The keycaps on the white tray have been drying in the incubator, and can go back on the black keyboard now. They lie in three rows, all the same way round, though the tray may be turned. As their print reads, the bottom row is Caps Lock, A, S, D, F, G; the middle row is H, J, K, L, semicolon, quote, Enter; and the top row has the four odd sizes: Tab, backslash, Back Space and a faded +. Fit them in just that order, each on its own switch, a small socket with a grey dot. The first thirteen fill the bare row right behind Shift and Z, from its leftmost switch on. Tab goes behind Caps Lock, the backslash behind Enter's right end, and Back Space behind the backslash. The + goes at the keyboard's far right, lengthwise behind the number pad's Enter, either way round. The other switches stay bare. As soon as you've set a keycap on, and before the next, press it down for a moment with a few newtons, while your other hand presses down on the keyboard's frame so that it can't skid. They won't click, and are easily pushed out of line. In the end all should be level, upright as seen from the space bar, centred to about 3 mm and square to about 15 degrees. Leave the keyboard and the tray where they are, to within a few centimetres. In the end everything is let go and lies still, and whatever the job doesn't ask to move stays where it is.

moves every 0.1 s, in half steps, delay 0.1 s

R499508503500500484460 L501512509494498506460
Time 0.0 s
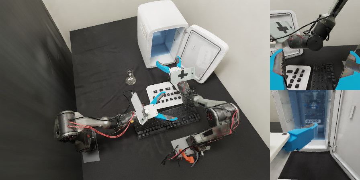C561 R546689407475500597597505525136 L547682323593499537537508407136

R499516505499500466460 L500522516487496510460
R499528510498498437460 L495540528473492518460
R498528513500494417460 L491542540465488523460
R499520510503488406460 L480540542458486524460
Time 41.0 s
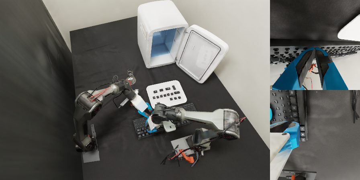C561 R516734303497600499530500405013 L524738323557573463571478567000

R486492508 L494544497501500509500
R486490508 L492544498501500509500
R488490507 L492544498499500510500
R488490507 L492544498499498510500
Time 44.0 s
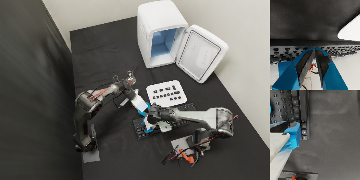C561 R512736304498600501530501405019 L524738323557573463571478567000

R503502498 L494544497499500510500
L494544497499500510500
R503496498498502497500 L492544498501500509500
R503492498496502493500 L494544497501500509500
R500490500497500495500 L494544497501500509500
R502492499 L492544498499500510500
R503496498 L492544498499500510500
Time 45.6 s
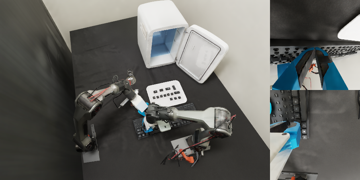C561 R512735304500600500530500405019 L524738323557573463571478567000

R508502509514502501487 L494544497499500510500
R508508509513502502500 L492544498499500510500
R507514508510500501500 L492544498501500509500
R500512507506500503500 L494544497501500509500
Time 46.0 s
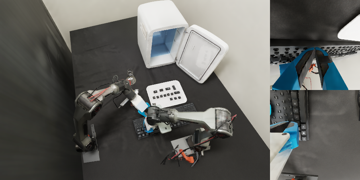C561 R513736304501600503530503405004 L524738323557573463571478567000

R500512507506500503500 L494544497501500509500
R500512504 L492544498499498510500
R500510504 L492544498499498510500
R500508504 L494544497501500509500
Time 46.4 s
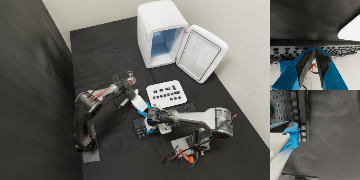C561 R513737304500600505529504404004 L524738323557573463571478567000

R500508504 L492544498501500509500
R500508504 L492544498501500509500
R500506504 L492544498499500510500
R500506504 L492546498499498510500
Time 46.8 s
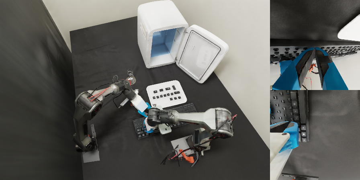C561 R513737304500600505529505405004 L524738323557573463571478567000

R500506504 L494546497499500510500
R500506504 L492546498501500509500
R502506503 L492546498501500509500
R501490502494500501525 L492546498501500509500
R500474500488500503525 L494546497499500510500
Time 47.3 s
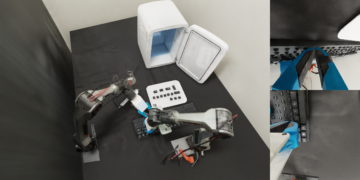C561 R513737305499600506529506405014 L524738323557573463571478567000

R527468494489498504513 L494546497499500510500
R549462481492500507500 L492546498499498510500
R589470494498502508500 L492544498501500509500
R623486509500504504500 L494544497501500509500
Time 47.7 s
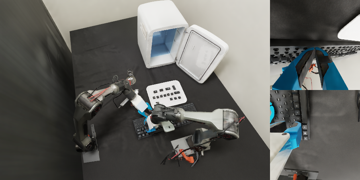C561 R518732305494600503529505404027 L524738323557573463571478567000

R630496540503504501500 L494544497501500509500
R621498564504504500500 L492544498499500510500
R594496591502504496500 L492544498499500510500
R577496605499502494500 L494544497499500510500
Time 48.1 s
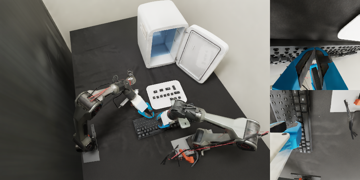C561 R539731316494600506524507403027 L524738323557573463571478567000

R564496613496500493500 L494544497501500509500
R554494621497500495500 L494544497501500509500
R549492624496502498500 L492542498501500509500
R550494626497502499500 L492542498499500510500
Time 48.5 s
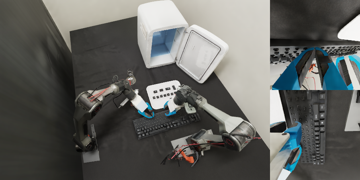C561 R550732336499600504522504403027 L524738323557573463571478567000

R545498613497502499500 L494542497499500510500
R538502598 L494542497501500509500
R526508568496500500500 L492542498501500509500
R515512547496500500500 L492542498501500509500
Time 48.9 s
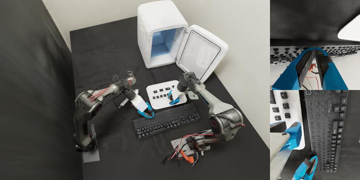C561 R557733353500600502521502402027 L524738323557573463571478567000

R503506526 L492542498501500509500
R498500513 L492542498499500510500
R496494509 L492542498499500510500
R495492507 L494542497501500509500
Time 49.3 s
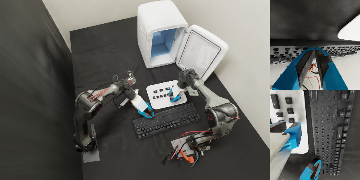C561 R558735355501600500521500402027 L524738323557573463571478567000

R495492507 L494542497501500509500
R496492505 L492542498501500509500
R497496502 L492542498501500509500
L494542497501500509500
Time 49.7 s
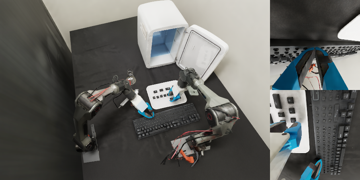C561 R558735356500600501521501402027 L524738323557573463571478567000

L492542498499500510500
L492542498499500510500
L494542497501500509500
L494542497501500509500
R505508501497500499500 L492542498501500509500
R511516503 L492542498501500509500
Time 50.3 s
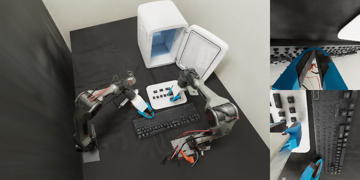C561 R558735356500600501521501402027 L524738323557573463571478567000

R513518502 L492542498501500509500
R512518500 L492542498499500510500
R508516498 L492544498499500510500
R507520496496500498500 L494542497501500509500
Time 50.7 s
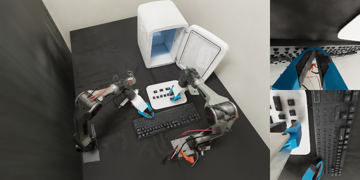C561 R560736357500600501521501402027 L524738323557573463571478567000

R508522493 L494542497501500509500
R509522495 L492544498501500509500
R507518496 L492544498501500509500
R506514494 L492544498501500509500
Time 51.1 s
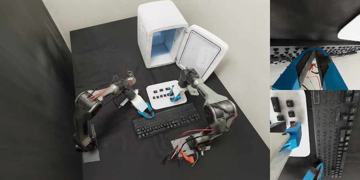C561 R560739357500600499520500402027 L524738323557573463571478567000

R505510493 L492544498499500510500
R505508493 L492544498499500510500
R505508493 L494544497499500510500
R503506494 L492544498501500509500
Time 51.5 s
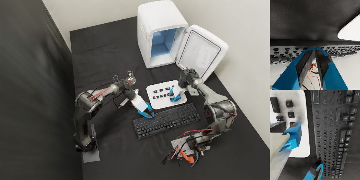C561 R560739357500600499520499402027 L524738323557573463571478567000

R502504496 L492544498501500509500
L494544497501500509500
L494544497499500510500
L492544498499500510500
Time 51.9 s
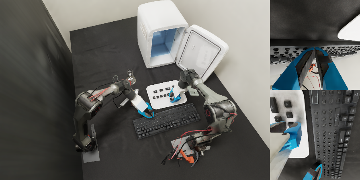C561 R560740356500600499520499402027 L524738323557573463571478567000

R500500500498500501481 L492544498501500509500
R502500499498500501481 L494544497501500509500
R500500500498500501492 L494544497501500509500
L492544498499500510500
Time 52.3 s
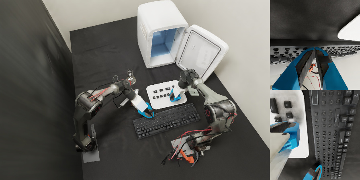C561 R561740356500600498521498402013 L524738323557573463571478567000

L492544498499500510500
L494544497499500510500
R499498503500500500506 L494544497501500509500
L492544498501500509500
R498476501503500501500 L492544498501500509500
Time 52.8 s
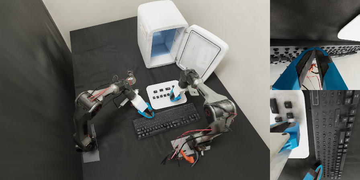C561 R561740357500600499521499402013 L524738323557573463571478567000

R499454498505500501500 L492544498499500510500
R488448475508498502500 L494544497499500510500
R476448451509498504500 L494544497501500509500
R456466408506496503500 L492542498501500509500
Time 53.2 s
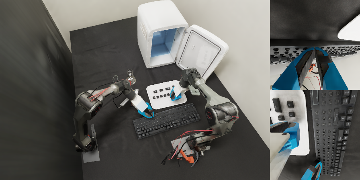C561 R560733355499600503522503402013 L524738323557573463571478567000

R438488369 L492544498501500509500
R431498350500496504500 L494544497499500510500
R433500349500496504500 L494544497499500510500
R435500353501496506500 L492544498499500510500
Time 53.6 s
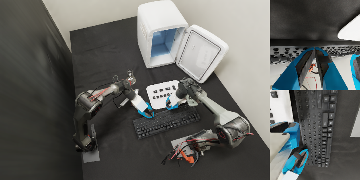C561 R548731333496600504526505404013 L524738323557573463571478567000

R434500355501498509500 L492544498501500509500
R422500370499500505500 L494542497501500509500
R409500387497500502500 L494544497501500509500
R399500429496500498500 L492544498499500510500
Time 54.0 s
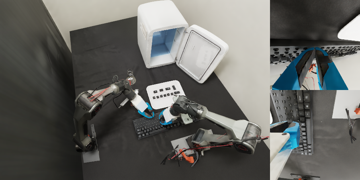C561 R534731309493600502529504404013 L524738323557573463571478567000

R394500469500500496500 L492544498499500510500
R417504497 L492542498501500509500
R443508505 L494542497501500509500
R470506508 L494544497501500509500
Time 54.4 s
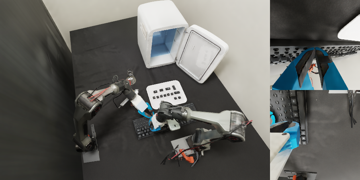C561 R521733305497600499529500404013 L524738323557573463571478567000

R483500507 L492544498499500510500
R488496507 L492544498499500510500
R491494508 L494542497501500509500
R491494508 L494542497501500509500
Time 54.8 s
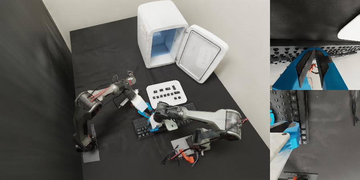C561 R520734305497600499529500404013 L524738323557573463571478567000

R492494507 L492544498501500509500
R494496506 L492544498501500509500
R495498503 L492544498501500509500
R497498502 L492544498499500510500
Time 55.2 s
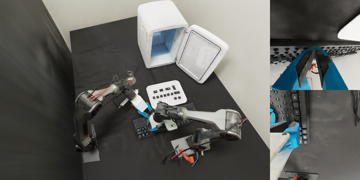C561 R519733306497600501529502404013 L524738323557573463571478567000

L494544497499500510500
L494544497499500510500
L492542498501500509500
R497504499499500498500 L492542498501500509500
R494508497 L494544497501500509500
R491512496 L494544497501500509500
R494514497 L492544498499500510500
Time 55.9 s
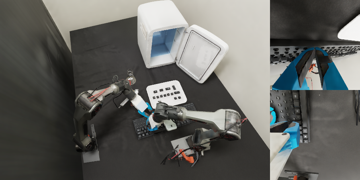C561 R518734306497600501529502404013 L524738323557573463571478567000

R495514496498500497500 L492544498499500510500
R495516496 L494544497501500509500
R498514497 L494544497501500509500
R499510498 L492544498501500509500
